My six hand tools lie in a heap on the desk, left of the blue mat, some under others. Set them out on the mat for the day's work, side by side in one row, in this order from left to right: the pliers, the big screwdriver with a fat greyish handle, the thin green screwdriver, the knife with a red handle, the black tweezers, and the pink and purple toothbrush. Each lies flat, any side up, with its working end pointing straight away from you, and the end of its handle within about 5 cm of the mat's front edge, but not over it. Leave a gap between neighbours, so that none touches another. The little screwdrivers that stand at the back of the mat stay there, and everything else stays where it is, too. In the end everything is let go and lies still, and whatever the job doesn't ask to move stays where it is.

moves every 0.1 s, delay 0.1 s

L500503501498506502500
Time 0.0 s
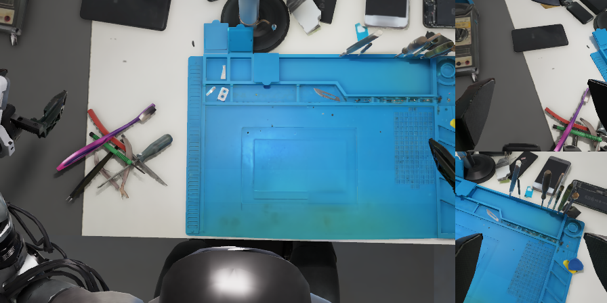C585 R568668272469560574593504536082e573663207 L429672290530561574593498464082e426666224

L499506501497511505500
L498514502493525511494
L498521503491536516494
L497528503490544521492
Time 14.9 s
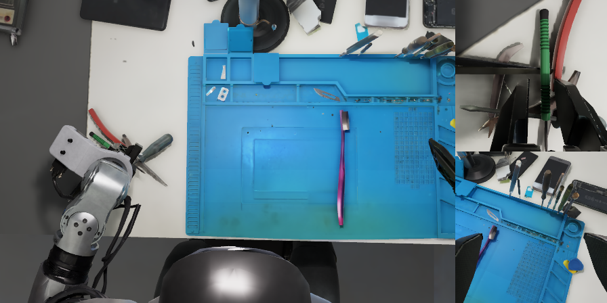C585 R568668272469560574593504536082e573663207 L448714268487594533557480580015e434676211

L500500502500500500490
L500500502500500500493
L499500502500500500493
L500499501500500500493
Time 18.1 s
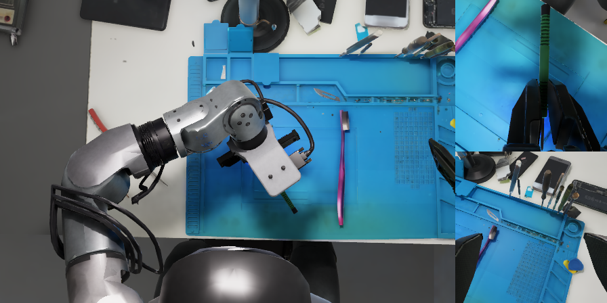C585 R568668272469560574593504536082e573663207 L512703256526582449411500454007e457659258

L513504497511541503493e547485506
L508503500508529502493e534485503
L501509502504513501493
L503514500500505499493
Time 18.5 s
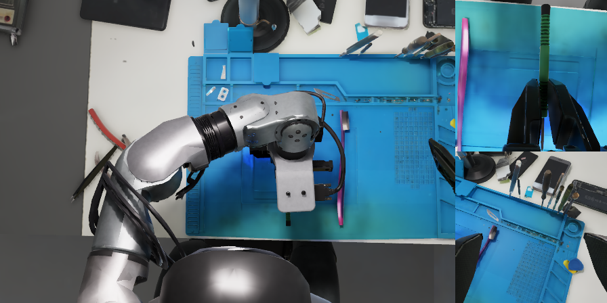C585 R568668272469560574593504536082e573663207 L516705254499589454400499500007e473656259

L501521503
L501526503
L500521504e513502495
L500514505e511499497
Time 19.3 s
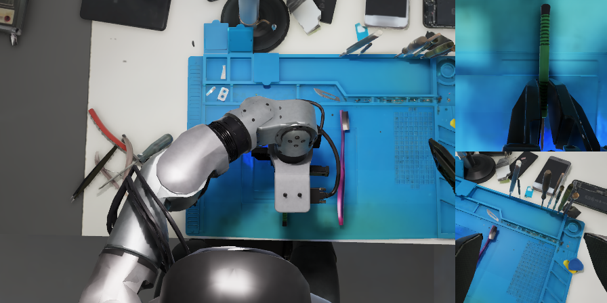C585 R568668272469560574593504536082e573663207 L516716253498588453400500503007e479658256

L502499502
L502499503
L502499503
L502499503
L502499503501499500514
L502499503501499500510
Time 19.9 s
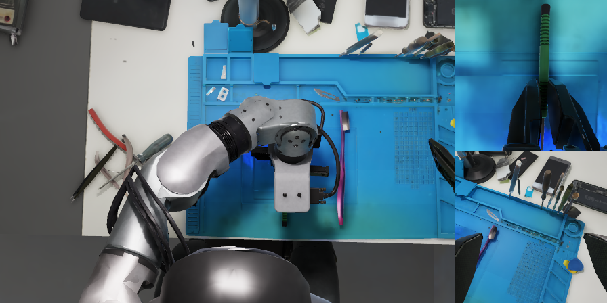C585 R568668272469560574593504536082e573663207 L516716253499588453400500503008e479658256

L501499503501499500507
L499499502
L499499502
L499499502
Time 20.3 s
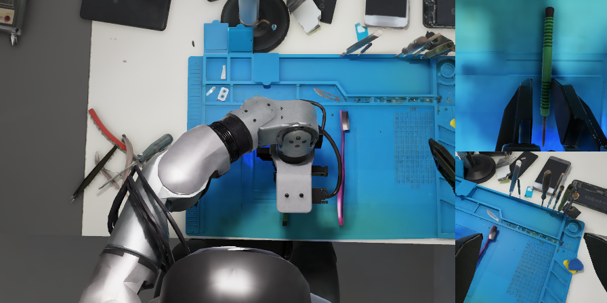C585 R568668272469560574593504536082e573663207 L517716253500588453400501502016e479658256

L499493504
L499487505
L502474506
L504464507499498498500
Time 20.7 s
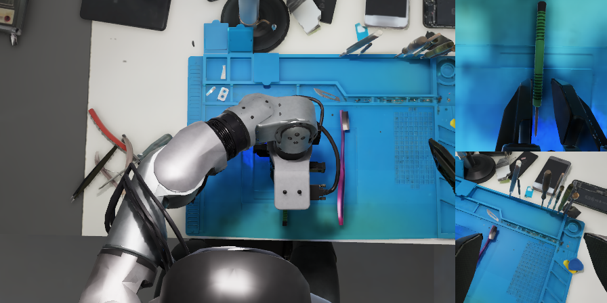C585 R568668272469560574593504536082e573663207 L516714255498589455400498502016e477656257

L496465508496488498500
L489472507494478499500
L477481507492463499500e447479509
L474486507492453499500e439479501
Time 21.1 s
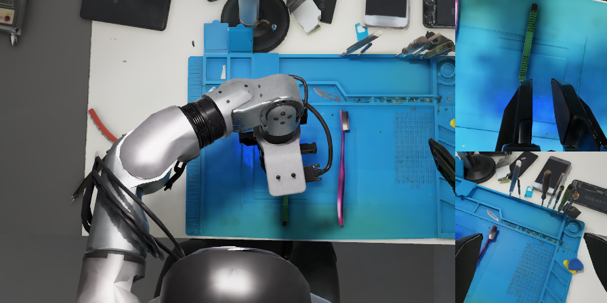C585 R568668272469560574593504536082e573663207 L511704260505588452402497483016e467651261

L466492506494447500507
L469494502496446500507
L468496502501446503507
L469497502503447506500
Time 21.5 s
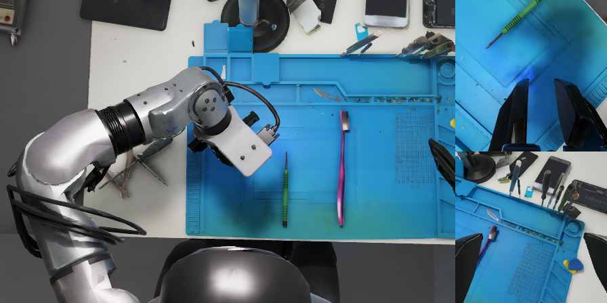C585 R568668272469560574593504536082e573663207 L497702264533586461432493427023e445644259

L467498504505448511500
L464500506505449515500e477497480
L460502507504450521505e489503489
L457501511503452525505
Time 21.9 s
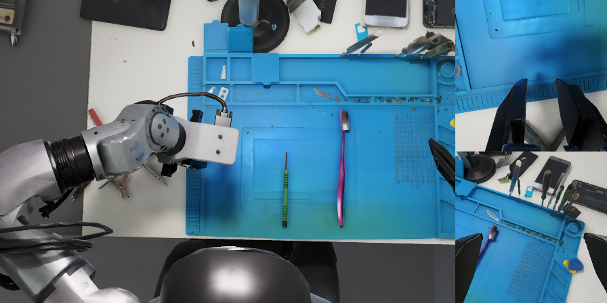C585 R568668272469560574593504536082e573663207 L484702267536593490491492401026e433640252

L455503512499455528505
L455507510495457528500
L464510507494467521500
L475510505494477514500
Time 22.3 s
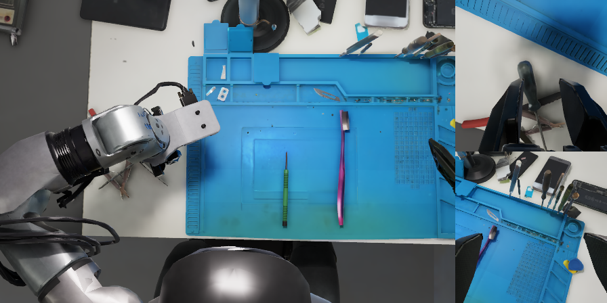C585 R568668272469560574593504536082e573663207 L469705270506600501543499410031e435643253

L487506504497488507500e505497504
L495503502499495503500e503495503
L498500502
hold
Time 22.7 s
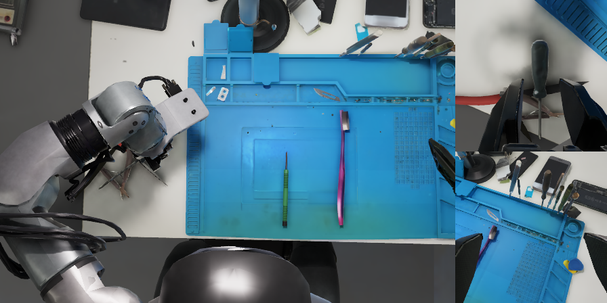C585 R568668272469560574593504536082e573663207 L464707271496600497556499417031e438644255

L501499503
L501499503
L501499503
L501499503
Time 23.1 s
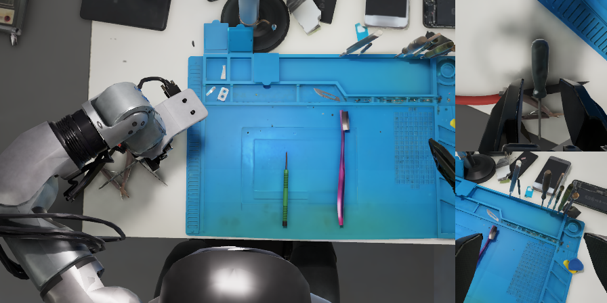C585 R568668272469560574593504536082e573663207 L464707271496600497556499417031e437644255

L500499502
hold
hold
hold
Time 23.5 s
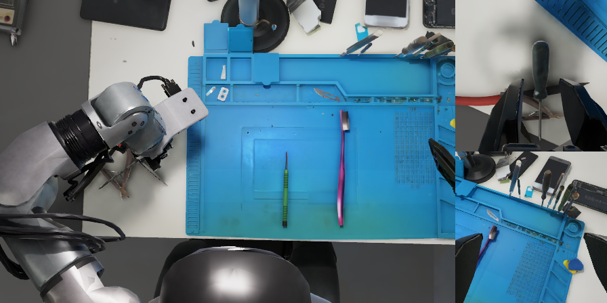C585 R568668272469560574593504536082e573663207 L464707271497600497556500417031e437644255

hold
L500505500500498500500
L500510500500497500500
L499518499500496500500
L499522498
L498520500
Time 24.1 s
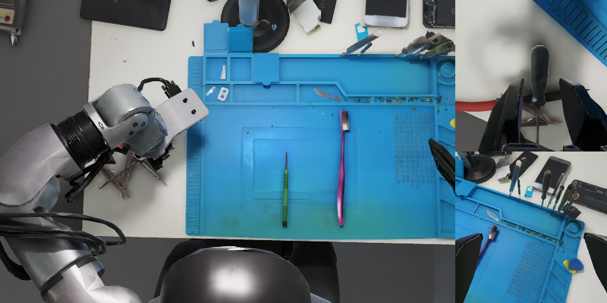C585 R568668272469560574593504536082e573663207 L464710271498600497559499419031e438645254

L499516500
L499510500
L499506499
L499503499499500500469e501496502
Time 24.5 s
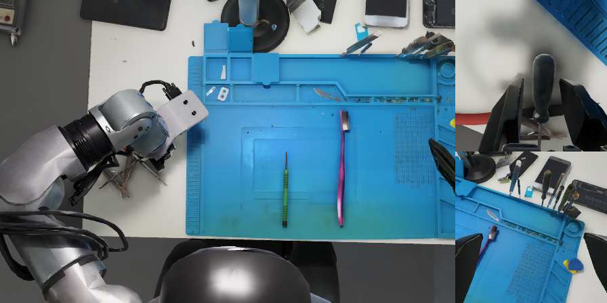C585 R568668272469560574593504536082e573663207 L464715271497600498560500420031e438648254

L499502498499500500469e501496502
L499502498499500501481
L499502497499499501483
L500501497499500500483
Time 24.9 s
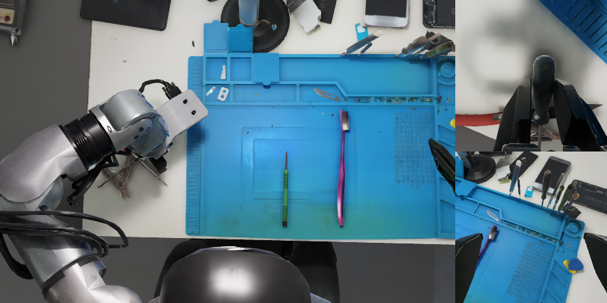C585 R568668272469560574593504536082e573663207 L464715272497600499559501420018e438647255

L500501497499500500483
L499495498
L499489498499500499490
L500474499499500498490
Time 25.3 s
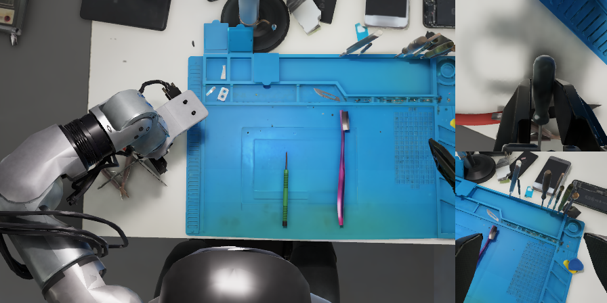C585 R568668272469560574593504536082e573663207 L464715271497600498560500420018e438646254

L502461502500500497490
L511464499501508495490
L517473495503516493490
L531488489505532491490
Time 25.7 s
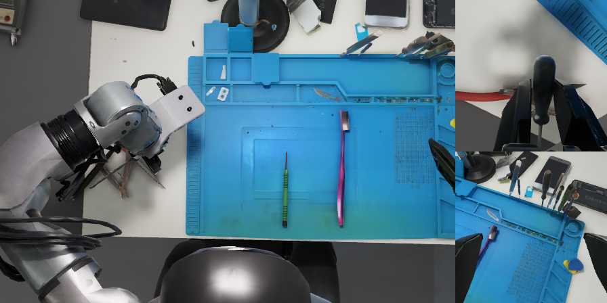C585 R568668272469560574593504536082e573663207 L465704270501600497556497417018e437641254

L539496490509544491490e506496505
L547502486509553491490e515497511
L546503483506556493490
L543503480503557496490
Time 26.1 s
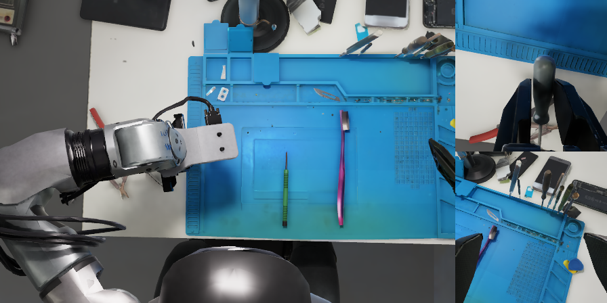C585 R568668272469560574593504536082e573663207 L478703264511599498508497400018e440639256

L540501480503557499490
L536500479502557500490
L534500479501557499490
L531501481502557500490e533493508
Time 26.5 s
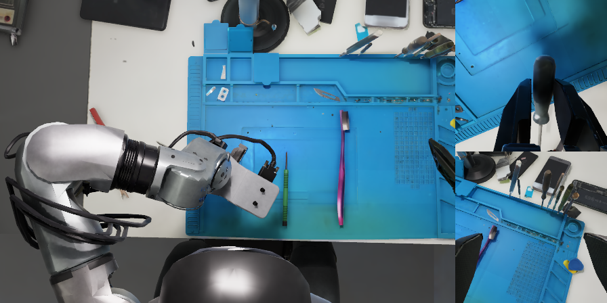C585 R568668272469560574593504536082e573663207 L493703256511599491443499418018e451637262

L531502482502558501490e535497506
L529502486506555501490
L527501489508552501490
L519502493507539501490
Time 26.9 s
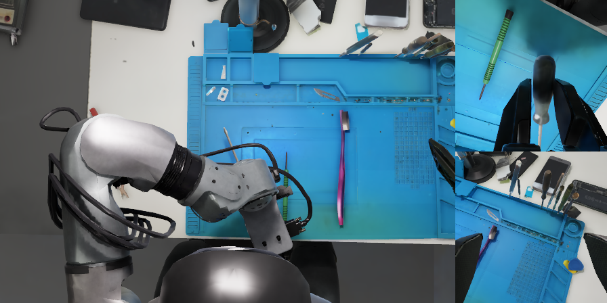C585 R568668272469560574593504536082e573663207 L504704248503599488404499471018e464635263

L513503497506527501490
L507509502504513500490
L504515502503506499490
L502522503
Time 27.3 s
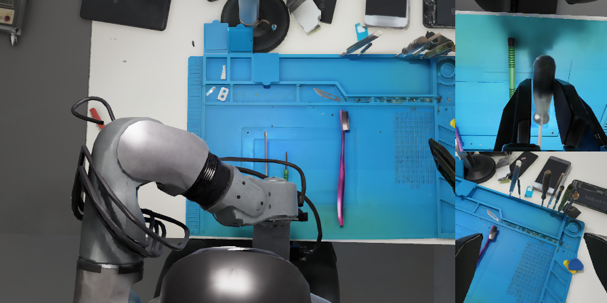C585 R568668272469560574593504536082e573663207 L508706246499600493400499501018e472635263

L501526503
L502522504
L502515504
L502507503
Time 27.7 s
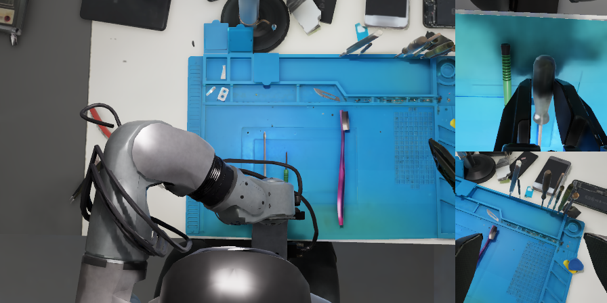C585 R568668272469560574593504536082e573663207 L508714246499600493400499501018e473640263

L501503502e498506500
L501502502e498505500
L501502501
L501502501
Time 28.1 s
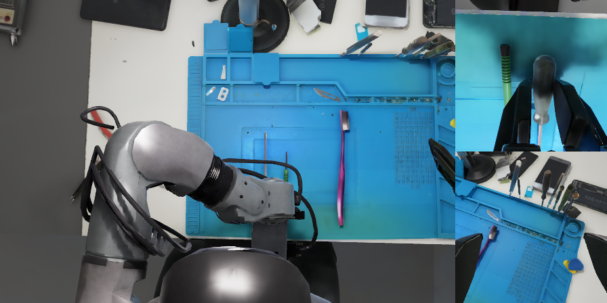C585 R568668272469560574593504536082e573663207 L508715246499600493400499502018e473642263

L501502501
L501502501
L501502501
L501502501501500500514
L501502501501500500510
L501501501500500499508
hold
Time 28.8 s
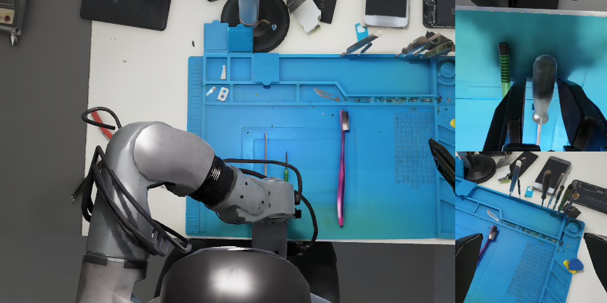C585 R568668272469560574593504536082e573663207 L508716247499600494400499501027e473642263

hold
hold
L501493500
L501487500
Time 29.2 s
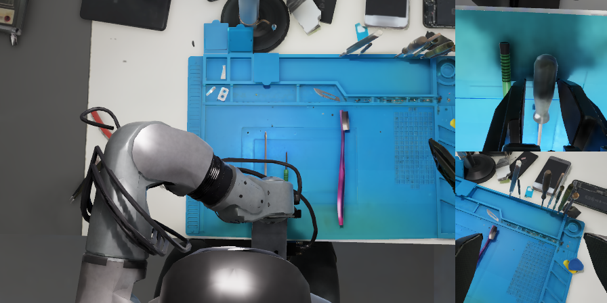C585 R568668272469560574593504536082e573663207 L508716247500600494400500501027e472641263

L499473501500499500500
L496464502499496501500
L484469504496483501500
L473480505493471500500
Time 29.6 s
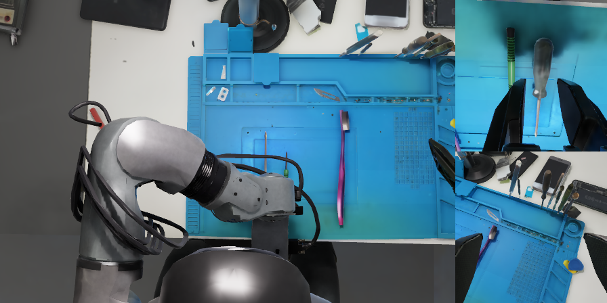C585 R568668272469560574593504536082e573663207 L508707248501600494400501498027e468637263

L459490510492456499500
L453496510491448498500
L450499511493443498500e436512479
L450499511496443499500e441512472
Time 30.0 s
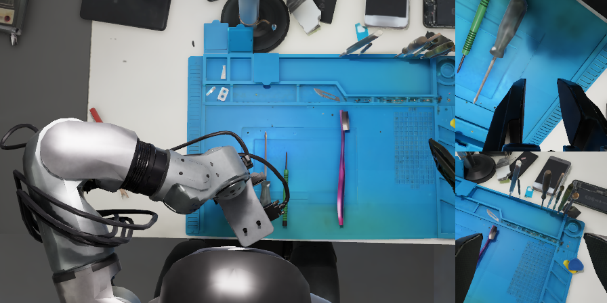C585 R568668272469560574593504536082e573663207 L493704254507599487416499446027e450635261

L451498513499443501500
L450497515501443502500
L449498514501443504500
L448498514500442506500
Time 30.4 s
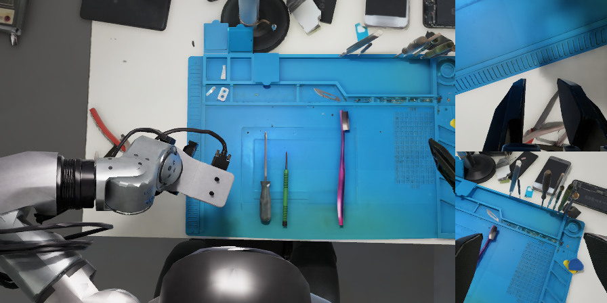C585 R568668272469560574593504536082e573663207 L474704259513599494472498404027e433639251

L449498515499442508495
L447498515498441509495
L449500512496444508500
L451503510495446507500
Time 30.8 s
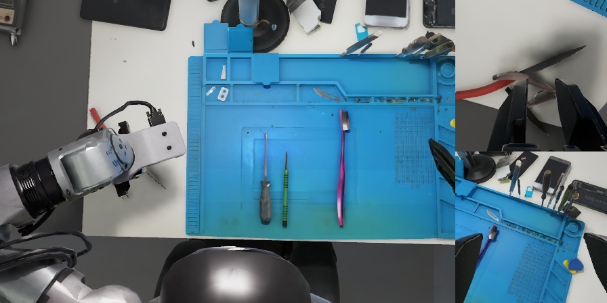C585 R568668272469560574593504536082e573663207 L455704265504600501540499408023e426639243

L465508507496459505500
L476512504497471503500
L489509501498486501500
L496504501499494500500
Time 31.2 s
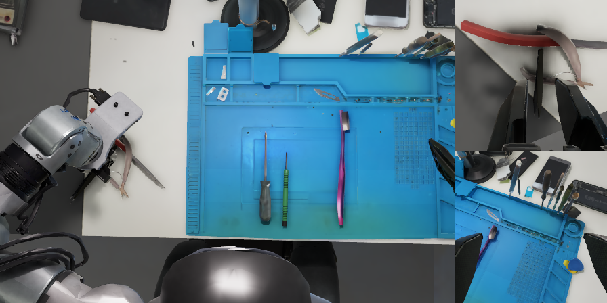C585 R568668272469560574593504536082e573663207 L443707267497600497576500435023e425641242

hold
hold
hold
hold
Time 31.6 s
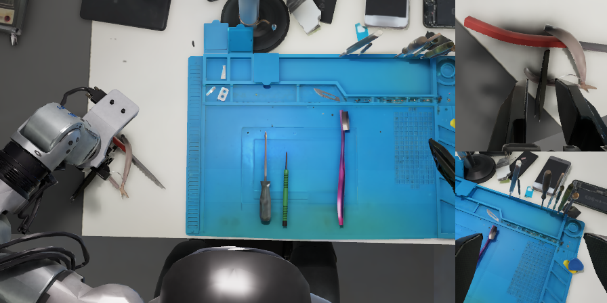C585 R568668272469560574593504536082e573663207 L442708267497600497578500437023e425641242

L502504499500501499500
L502509500500503500500
L502515500500503500500
L501518501500503500500
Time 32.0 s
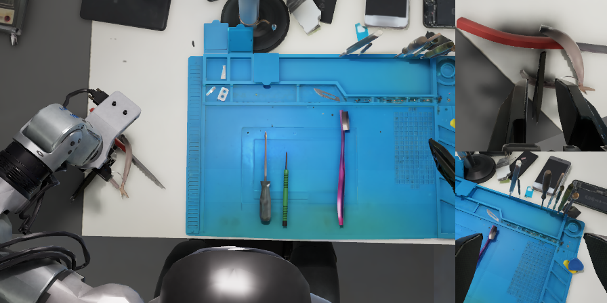C585 R568668272469560574593504536082e573663207 L443710267498600496577499436023e425642242

L499515501
L499512501
L499507501
L499504500
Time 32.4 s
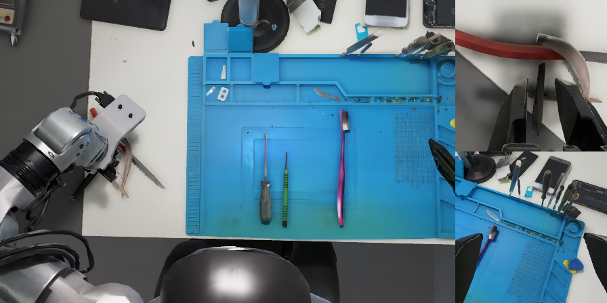C585 R568668272469560574593504536082e573663207 L444715267498600496576499435023e426644243

L499501501501500500477
L499501500501500500477
L498501500500500501489
L499501500500500501493
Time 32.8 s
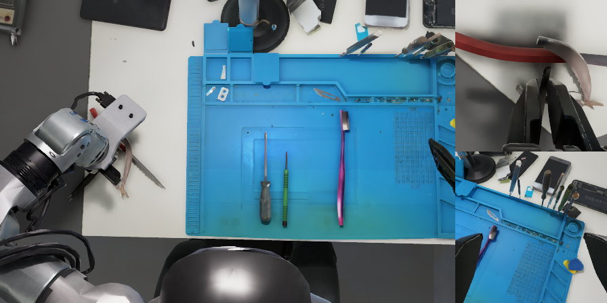C585 R568668272469560574593504536082e573663207 L444715267499600496576499435007e426645243

L499501500500500501493
L499501500500501500493
L499494499
L499487499
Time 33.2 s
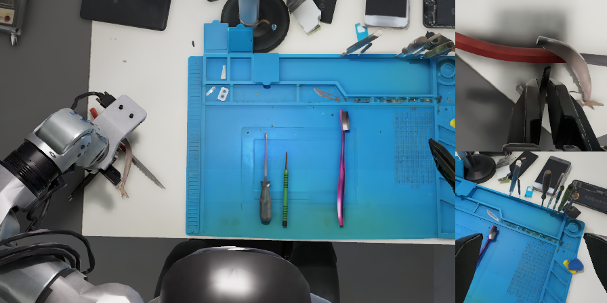C585 R568668272469560574593504536082e573663207 L444715267498600496576499435007e426644243

L500471500
L504458501
L517462500501511496493
L530473496500521494493
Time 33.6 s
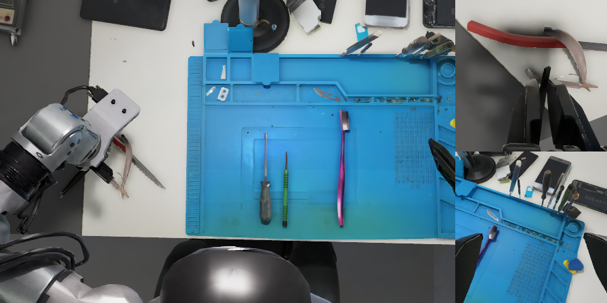C585 R568668272469560574593504536082e573663207 L443706268497600498575501434007e426640243

L551487495499539491493
L563494496499550490493
L571498493498557493493e532498537
L570498490497559497493e544495541
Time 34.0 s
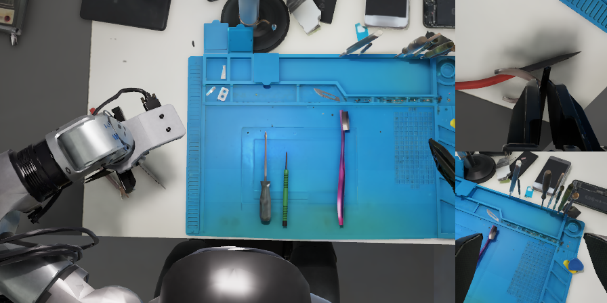C585 R568668272469560574593504536082e573663207 L461701266507600494537492407007e431639248

L570499486497559500493
L566501486498559502493
L567500488501558501493
L567501490502558500493
